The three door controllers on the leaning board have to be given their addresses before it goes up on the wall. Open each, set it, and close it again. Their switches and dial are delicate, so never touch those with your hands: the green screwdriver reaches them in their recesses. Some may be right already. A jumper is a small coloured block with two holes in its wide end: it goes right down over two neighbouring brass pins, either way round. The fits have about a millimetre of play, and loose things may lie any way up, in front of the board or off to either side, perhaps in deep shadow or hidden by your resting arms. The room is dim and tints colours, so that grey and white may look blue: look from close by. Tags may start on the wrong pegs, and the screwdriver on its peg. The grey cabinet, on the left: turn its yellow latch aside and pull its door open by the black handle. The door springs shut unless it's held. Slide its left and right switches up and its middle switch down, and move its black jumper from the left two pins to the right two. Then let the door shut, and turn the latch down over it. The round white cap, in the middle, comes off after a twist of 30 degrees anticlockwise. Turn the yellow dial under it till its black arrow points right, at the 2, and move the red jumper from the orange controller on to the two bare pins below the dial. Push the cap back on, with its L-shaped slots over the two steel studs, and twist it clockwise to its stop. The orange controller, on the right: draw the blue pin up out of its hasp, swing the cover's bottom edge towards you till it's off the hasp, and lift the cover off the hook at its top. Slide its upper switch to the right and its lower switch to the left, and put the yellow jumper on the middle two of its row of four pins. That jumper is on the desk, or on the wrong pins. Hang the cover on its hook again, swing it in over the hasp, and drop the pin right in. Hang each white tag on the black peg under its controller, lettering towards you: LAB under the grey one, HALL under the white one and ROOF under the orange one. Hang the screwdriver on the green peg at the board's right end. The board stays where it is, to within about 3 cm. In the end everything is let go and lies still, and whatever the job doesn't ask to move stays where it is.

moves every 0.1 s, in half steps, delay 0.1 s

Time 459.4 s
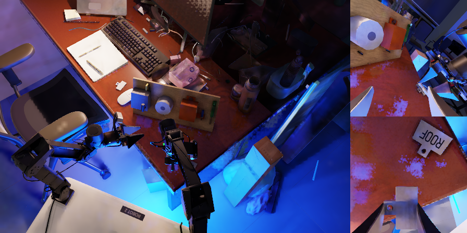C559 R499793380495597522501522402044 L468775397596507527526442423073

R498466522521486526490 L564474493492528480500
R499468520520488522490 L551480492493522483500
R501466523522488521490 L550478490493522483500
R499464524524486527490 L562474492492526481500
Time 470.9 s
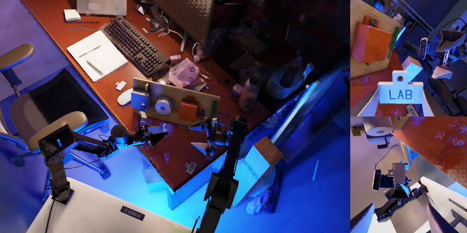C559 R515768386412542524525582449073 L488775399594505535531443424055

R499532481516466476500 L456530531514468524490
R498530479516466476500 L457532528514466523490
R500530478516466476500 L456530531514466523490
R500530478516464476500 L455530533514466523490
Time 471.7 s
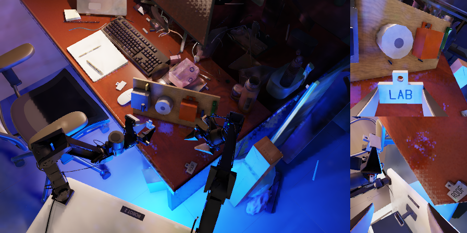C559 R515777381422562503562578487073 L472786411567520572574470440055

R501530482516466476500 L458534539514466523490
R503530481516466476500 L456532542514466523490
R503530481516466476500 L458530545514468523490
R505526481516466476500 L459528549515466522490
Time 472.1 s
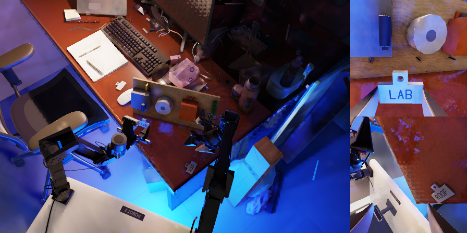C559 R515782379431573495572569509073 L464793417547523585588486455055

R504524483518466475500 L460530555515466522490
R506526483518466475500 L460532560514466523490
R506526483518466475500 L479524560510478513490
R507526484519466477500 L497518555505490507490
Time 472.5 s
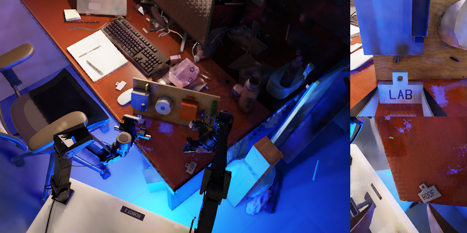C559 R516787376444582491577556532073 L458800428527521594596501473055

R507524484519466477500 L503508533
R507524484518466475500 L503502514
R507524486518466475500
R505526487518468475500 L504498500
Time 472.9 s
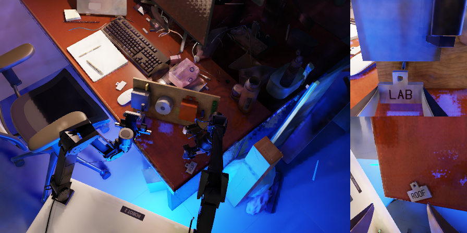C559 R516791374457590491574541553073 L458801432525521595597501474055

R508526488518468475500
R508524488518468475500
R508524488518466475500
R508524488518466475500
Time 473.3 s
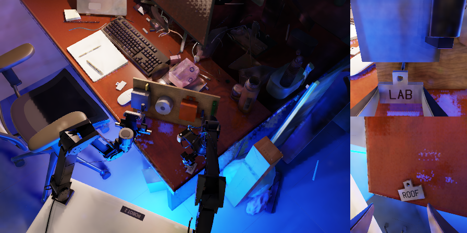C559 R516795372471595495566524571073 L458801432525521595597501474055

R509524490520466475500
R509524490520468475500
R507526495513476479500
R506526498507486486500
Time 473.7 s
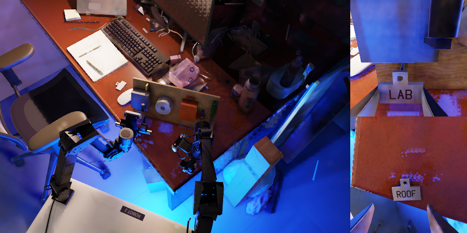C559 R517800370483599501553508585073 L458801432525520595596502474055

R506524498505492491500
R506518498503494492500
R506516498503494492500
R505516496503494492500
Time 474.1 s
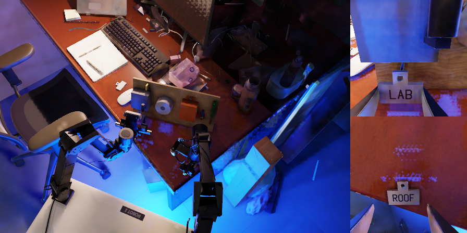C559 R517804370486599504549504587073 L458801432525520595596502474055

R504518494503494492500
R503512497502496495500
R506508498
R506504498
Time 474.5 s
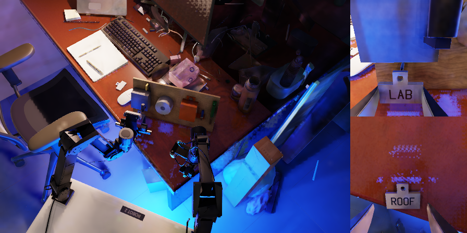C559 R517806370488599505547501588073 L458801432526520595596502474055

R505504496
R504502494
R504502494
R505502496
R505502496
R503502497
R503502497
R505502496
R505502496
R503502497
R503502497
R505502496 L501498502
R505502496 L502496504499500498490
R505502496 L502498504
R503502497
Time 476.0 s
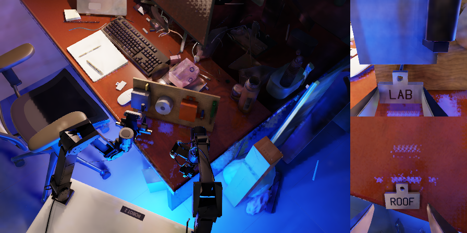C559 R517806370488599505547501588073 L459800433526520594596501473055

R503502497
hold
hold
hold
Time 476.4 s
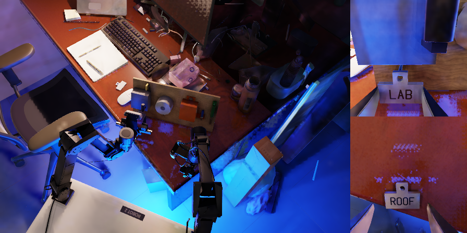C559 R517806370489599505547501588073 L459801433526520594596501473055

hold
hold
L500500504499498498490
L499502509
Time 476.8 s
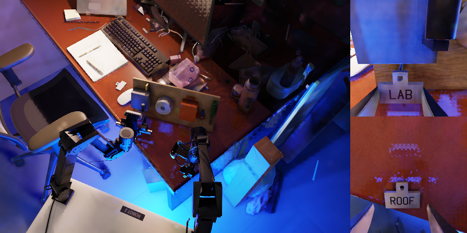C559 R517806369489599505547501588073 L459801433526521594596501473055

L499502507
L499506503
L502506499
L502506499
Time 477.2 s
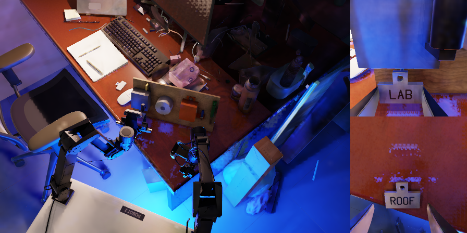C559 R517806369489599505547501588073 L459801434525521595597500474055

L500504500
L500506500
L500506500
L500504500
L499504498
L499504498
L499504498
L499504498
L500504500
L501504502
L500504506
L502504510
L503506512
L504506509
L502506510
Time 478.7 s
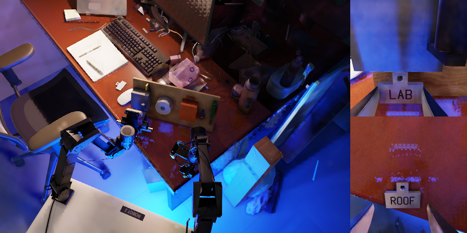C559 R517806369489599505547501588073 L459801436525521595597500474055

L501504508
L502504504
hold
hold
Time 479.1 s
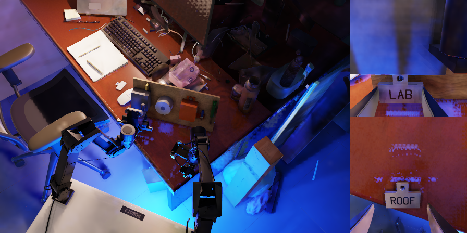C559 R517806369489599505547501588073 L460801437525521595597500474055

hold
L502506506
L503506512
L503506512
L501504513
L503506514
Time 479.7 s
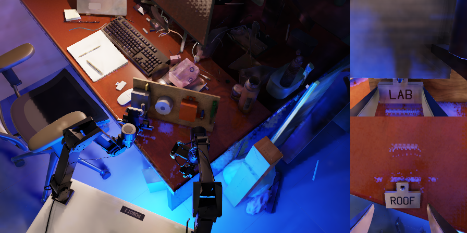C559 R517806369489599505547501588073 L460803439525521595597500474055

L503504514
L503502507
hold
L501502502500500500514
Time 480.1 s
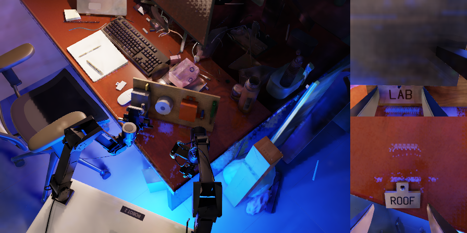C559 R517806369489599505547501588073 L460803440525521595597500474055

L501502502500500500514
L501502502500500500512
hold
hold
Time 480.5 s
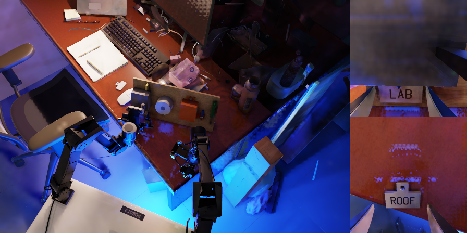C559 R517806369489599505547501588073 L461803440525520595597499474068

hold
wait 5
R500510500
R501518502
R502520504
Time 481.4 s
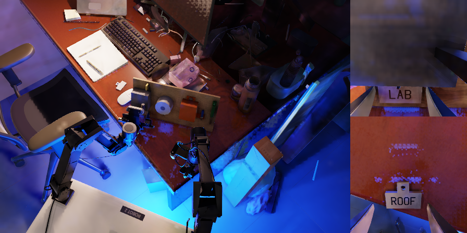C559 R517807369489599504547501588073 L461803440525520595597499474068

R502514504
R502514504
R502516504
R502520504
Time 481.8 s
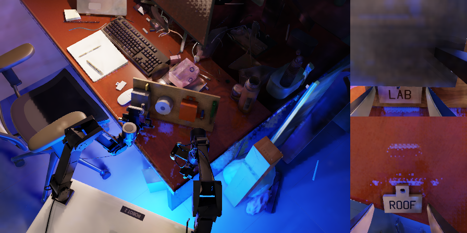C559 R517809369489599505547501588073 L461803440525520595597499474068

R502520504501500497500
R502514504
R502508504
R499506503
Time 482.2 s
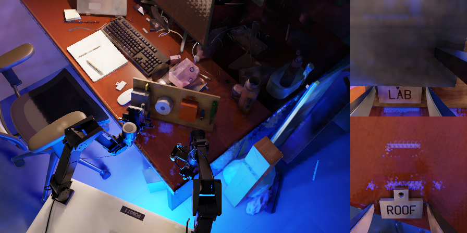C559 R518811369490599505547500588073 L461803440525520595597499474068

R499506503
R501504502
R501504502
R501504502
R501504502
R501504502
R501504502
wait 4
R501502502500500500460 L488492475499500503500
R500502500500500500460 L477480449497500503500
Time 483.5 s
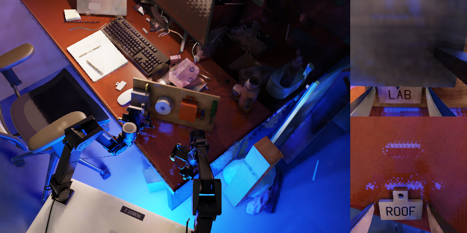C559 R517812370490599505547500588060 L460804439525522594597500474068

R500502500500500500460 L473468433496500502500
R500502500500500500460 L470456437496504500495
R502502499500500500460 L457460442490504502495
R502502499500500500460 L452462446486504502500
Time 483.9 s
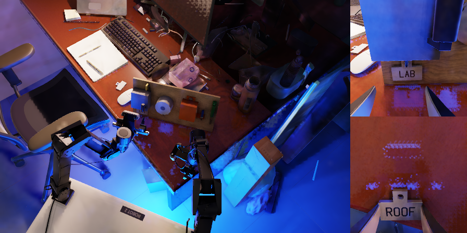C559 R517812370490599505547500588055 L453797428526527593596503472064

L450470458480506504500
L445476471475510508500
R498472501503502501490 L446486494472510511500
R497442503503504501490 L453494511472510511500
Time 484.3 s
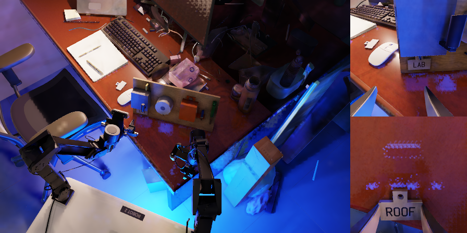C559 R517812370490599505547500588055 L443791424528541587595503468063

R499442503 L474500511481508508500
R498462505508508503490 L476498525481510508500
R494482507511512506490 L471496544478512509500
R494484511512512508490 L472492544481510508500
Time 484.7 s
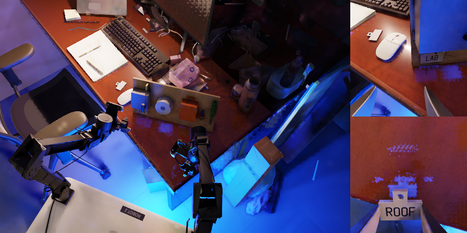C559 R518805371490599510551497586055 L436791430529555578593503464063

R492486518515514509490 L478504541480512508500
R491488521519516510490 L480508551478512509500
R491488525522518511490 L477504559480510508500
R490486528522518512490 L484508561481510508500
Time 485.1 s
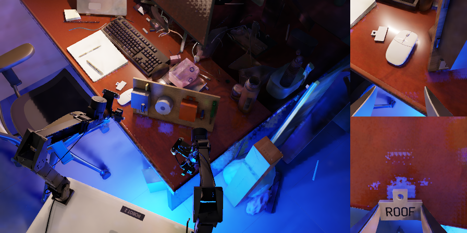C559 R517805374487597520559491581055 L430792441528568568591503459063

R490486528522520512490 L490510565483510507500
R490486528522520512490 L491510568483510507500
R491484530524520512490 L496512569487510505500
R491484530524518512490 L499514567489508505500
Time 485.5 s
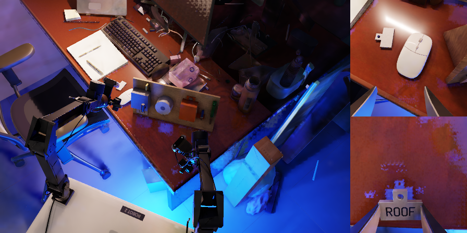C559 R516805378486593533569485571055 L427795454528576558589502455063

R491484530524518512490 L501514566489508505500
R489484531524518512490 L505512569491506504500
R489482531524518512490 L505514571491506504500
R489480532523518510490 L506516569493506503500
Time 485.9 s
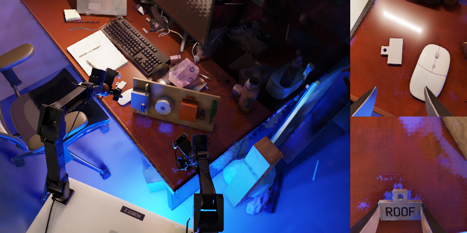C559 R515805382485587546577481561055 L427799469527582551588502452063

R493480535526522511490 L506520567493506503500
R494482537529524512490 L508522568493506503500
R496480532525520509490 L508518546494504502500
R495478535528522510490 L509522522
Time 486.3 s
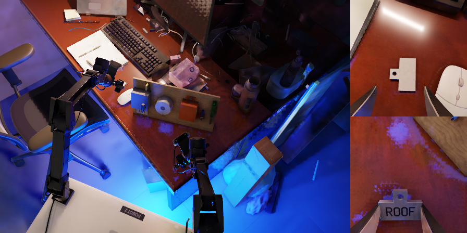C559 R514805387487580558585478548055 L427804481525585546587501450063

R494476539531524511490 L512526513
R493476542534528514490 L511514511
R493476546536530513490 L512500508
R494478543536530513490 L511488506505502496500
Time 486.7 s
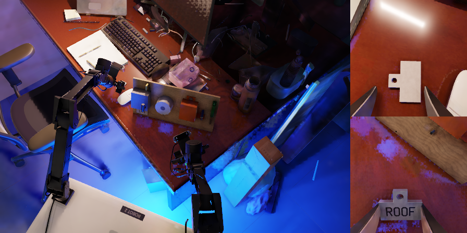C559 R513804393493569572592477531055 L427809482525586544586501450063

R495476545537530515490 L511488506505502496500
R497474545537530515490 L511488506506502498500
R496474543537530515490 L509490505
R496474543538530515490 L509490505
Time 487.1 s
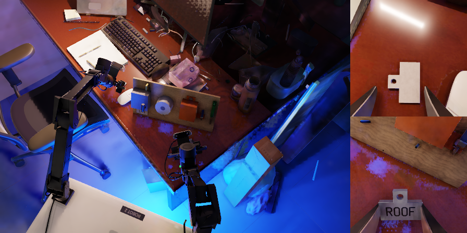C559 R512803399502554584598480510055 L427809482526586544586500449063

R496474543538530515490 L507490506
R497472540538530515490 L509490505
R497470540537530515490 L509490505
R497468540539530516490 L509490505
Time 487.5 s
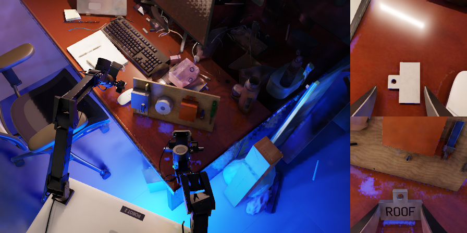C559 R512803406515538591599487490055 L427809482526586544586500449063

R499468539539530516490 L509490505
R500472526526520511490 L509490505
R503476523516512508490 L506492504
R505482522510506504490 L503494503
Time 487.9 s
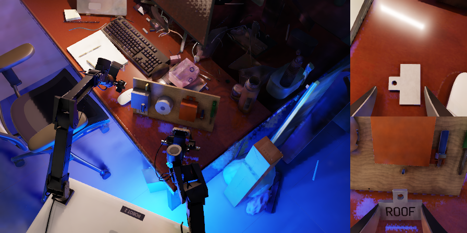C559 R511801411525526593597495476055 L427809482526585545586501449063

R505488522508504503490 L503494501
R506488519508504503490 L502494499
R503488518508502503490 L502494499
R503488518508502503490 L501494502
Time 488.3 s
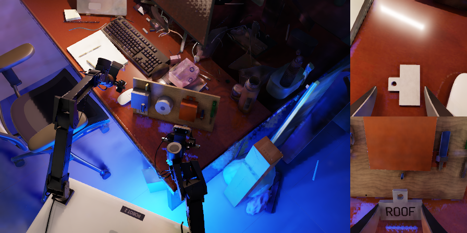C559 R512803414526525593597496474055 L428809482526585545586501449063

R502486521508502503490 L501494502
R500484515508502503490 L501494502
R499484509508502503490 L503494501
R500484504507500501490 L503494501
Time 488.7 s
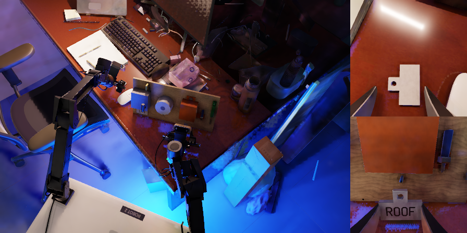C559 R513803416526524593596496474055 L428809482526585545586501449063

R500482504505500502490 L501494502
R500482504505500502490 L501494502
R500484504 L503494501
R498484505 L503494501
R497484503 L501494502
R497484503 L501494502
R497484503 L501494502
R497484503 L503494501
R497484503 L501494502
R497484503 L501494502
R497486503 L501494502
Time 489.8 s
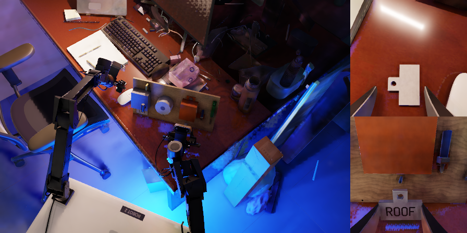C559 R513802416527523594596497473055 L428809482526585545586501449063

R497490503 L501494502
R499492503 L501494502
R499494503 L500496500
R499494503
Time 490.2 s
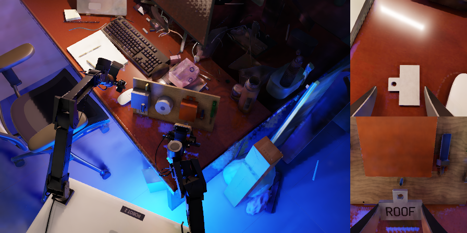C559 R513802416527523594596497473055 L428808483526585546586501449063

R499494503
R498494501
R498494501
R498496501
R500496500
R500494500
R500496500
R500496500
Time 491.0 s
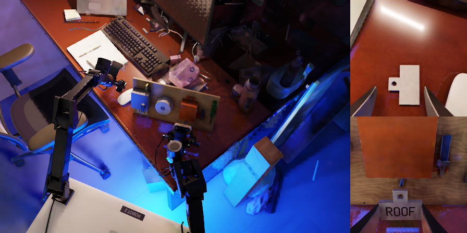C559 R513801416526522594596498473055 L428808482526585546586501449063

hold
hold
R500494504
R502492510499500503490
R501494508
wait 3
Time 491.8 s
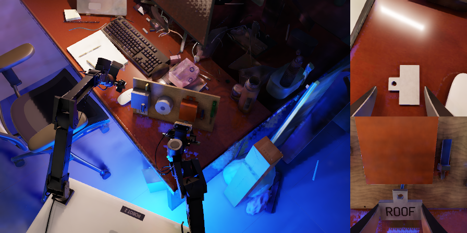C559 R513800417526523594596499473055 L428808482526585546586501449063

hold
hold
R502502506
R505504511
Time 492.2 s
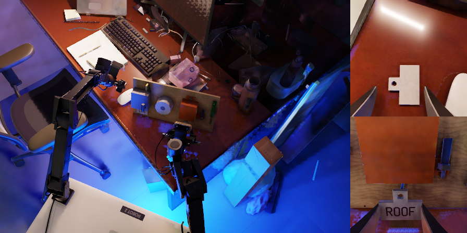C559 R513800418526523594596499473055 L428808482526585546586501449063

R505506511
R501512508
R501514508
R502512510
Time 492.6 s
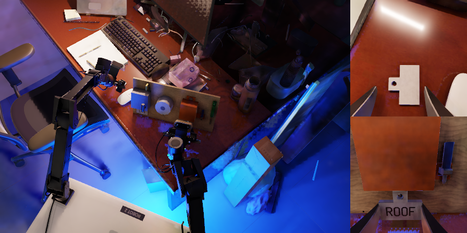C559 R513800420526522594596499473055 L428808482526585546586501449063

R505512511
R503512507
R496512506
R496510506
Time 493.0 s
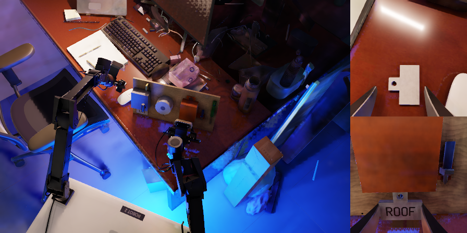C559 R513800420527522594596499472055 L428808482526585546586501449063

R498510505
R498512505
R496512506
R496510506
R495510504
R497512503
R497512503
R495512504
R495512504
R497512503
R499506503500498500490
R500500500500500500490
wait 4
R498502494
R495502487498498501490
R495500483
R491498482500496500490
R489496479
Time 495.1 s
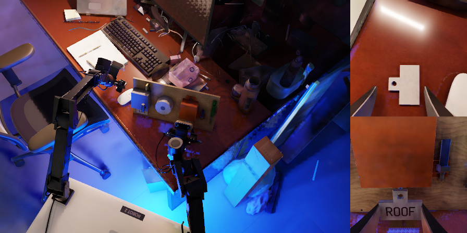C559 R514801418527523593596499472055 L428808482526585546586501449063

R489492479
R491488482
R493490483
R495492483
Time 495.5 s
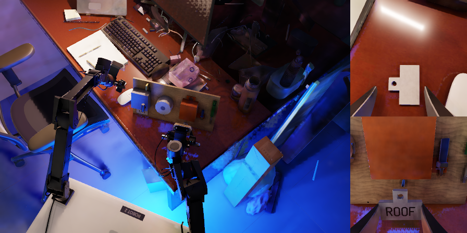C559 R512800415525523594597499475055 L428808482526585546586501449063

R495490483
R496490484
R497492488
R500496494
